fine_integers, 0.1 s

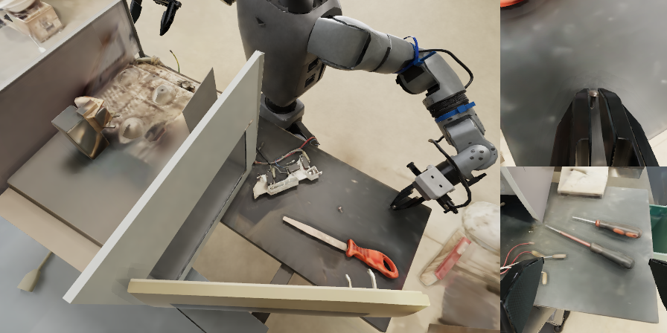R 163 -279 147, 76 30 -57, 35 -93 -2, 82. L 26 407 22, 66 -17 -73, -24 -97 2, 7. Camera 392 333 581, -31 -33 -89, -74 68 1
16324,-27932,14666,-25889,-4598,-13493,8180,2562,40695,2217,28110,-3296,11043,690

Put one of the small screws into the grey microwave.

16324,-27934,14668,-25891,-4599,-13493,8180,7341,37229,5292,26852,-3873,12180,0
